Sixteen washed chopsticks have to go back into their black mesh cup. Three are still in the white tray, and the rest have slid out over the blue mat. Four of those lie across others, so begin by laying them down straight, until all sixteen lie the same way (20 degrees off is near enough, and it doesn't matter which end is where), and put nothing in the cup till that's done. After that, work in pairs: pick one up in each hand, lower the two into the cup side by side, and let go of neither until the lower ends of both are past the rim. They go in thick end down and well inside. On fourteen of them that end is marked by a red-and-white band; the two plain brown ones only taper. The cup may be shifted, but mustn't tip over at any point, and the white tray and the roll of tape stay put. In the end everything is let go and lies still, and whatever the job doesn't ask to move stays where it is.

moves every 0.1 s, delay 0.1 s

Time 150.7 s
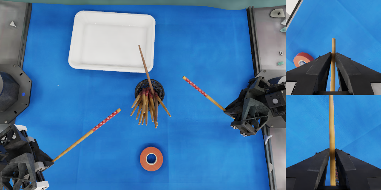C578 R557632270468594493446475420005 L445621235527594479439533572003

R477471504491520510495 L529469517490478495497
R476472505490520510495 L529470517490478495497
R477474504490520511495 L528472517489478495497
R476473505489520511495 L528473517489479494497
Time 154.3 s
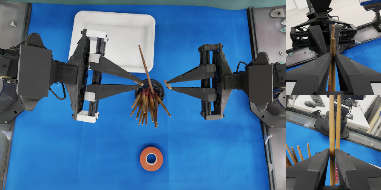C578 R511597278401509494492469595005 L498583275599509491489529405003

R495497504486502509495 L508503509488497493497
R497496504491501507495 L506503508492498495497
R498496504496501504495 L505504508496498498497
R498497504 L504503507
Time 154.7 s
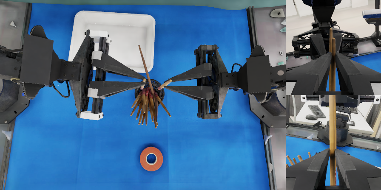C578 R509597278400502494494481598005 L499582276600501492492518402003

R498498503 L504504506
R498498503 L504504506
R499497503 L504503505
R499497502 L504502505
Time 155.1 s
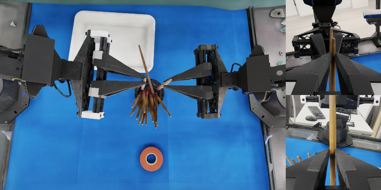C578 R509597279400501495494482598005 L499583276600501493493517402003

R499498502 L502502503
L501499502
R499498501
L500498500
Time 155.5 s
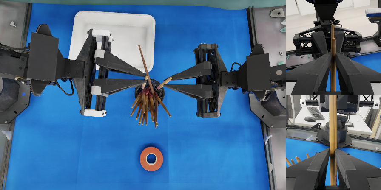C578 R509597279400500495495482598005 L500584277600501494494517402003

hold
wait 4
R500508499 L500509500
R500518500501500500495 L500518500501500499497
R501530500 L499532501
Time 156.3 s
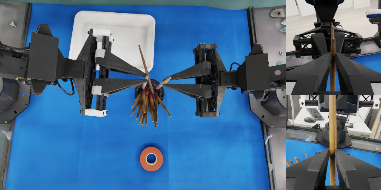C578 R509597279400499495495482598005 L500584278600500494494517402003

R503539500502500499495 L498540502502500501497
R504539499503500499495 L497540501503500501497
R504536499503500499495 L497538502503499501497
R504528499 L497529501
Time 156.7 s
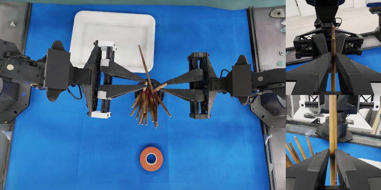C578 R508608280400499496496481598005 L500595278600500494494519402003

R504522499 L497524500
R504515499 L496516500
R504512498 L496513499
R504508499 L497509500
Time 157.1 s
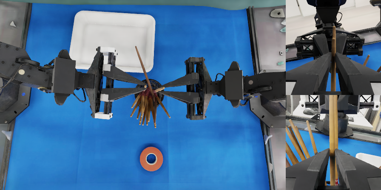C578 R508614280400499496496480598005 L500601278600499494495520402003

R504506498 L497507499
R505505498501499498515 L497507499501501502517
R505505498502499498515 L497506499501500502517
R505505498501499498511 L497506499500500502512
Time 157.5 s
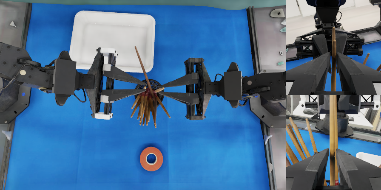C578 R508615280400499496496480598013 L500602278600499494494520402012

R504504499 L497506500
R503501500 L497503499
R502500499 L498502499
hold
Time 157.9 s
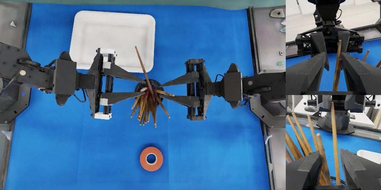C578 R509616279400501495495480598019 L499603278600501494494520402018

R515496500 L492493497
R530493500 L486485497
R525494499 L488484497
R519494498 L485488497
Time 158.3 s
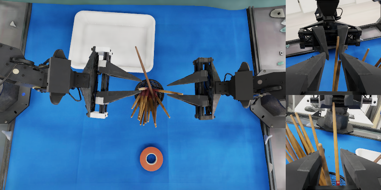C578 R515615280400500495495479598019 L497601279600501495495520402018

R517494499 L481491498
R524489499 L471487499
R528486499 L466485500
R524487499 L469487501
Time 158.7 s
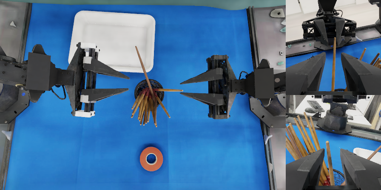C578 R523611280400500495495479598019 L489598279600501495495520402018

R521490500 L473490500
R518494500 L477493500
R515495499 L480495500
R512497500 L484496501
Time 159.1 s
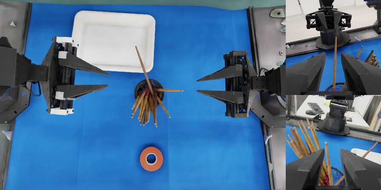C578 R531606281400499495495479598019 L479593279600500495495520402018

R509498500 L488496500
R506499499 L492498501
R504500500 L493499501
R505501500 L494500501
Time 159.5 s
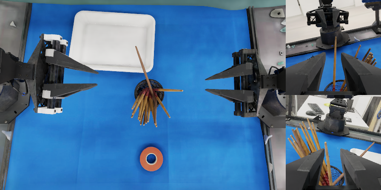C578 R535604281400499495495479598019 L475592279600500494494521402018

R504500499 L493500501
R504500500 L494500502
R503501499 L495500501
R501503499 L498502501
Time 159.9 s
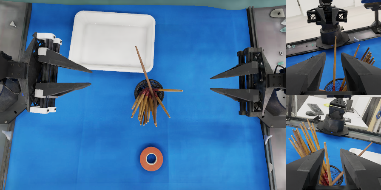C578 R537603281400499495496479598019 L472591279600500494494520402018

R499503499 L501503501
R498504500 L502503501
R497504499 L502503501
R497504499 L502503501
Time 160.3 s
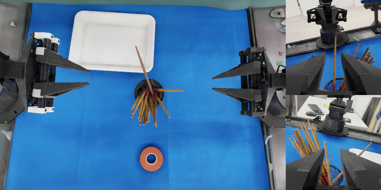C578 R538603281400499495495479598019 L471590279600500494494521402018

R497504499 L502503502
R498502499 L501502501
R498501499
R498499499
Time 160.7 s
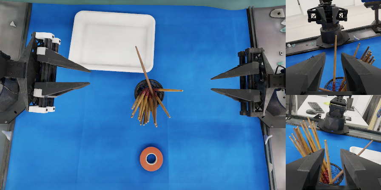C578 R537604281400500495495479598019 L472591280600501494494520402018

hold
R499498500
R500497500
R500497500
R500497500
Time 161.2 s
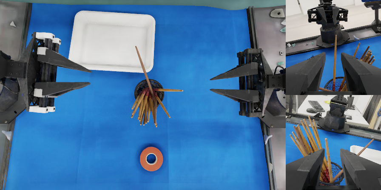C578 R537604281400501495495479598019 L472591280600501494494520402018

hold
hold
hold
hold
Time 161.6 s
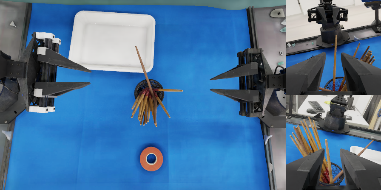C578 R537604281400501495495479598019 L472591280600501495494520402018

hold
hold
hold
hold
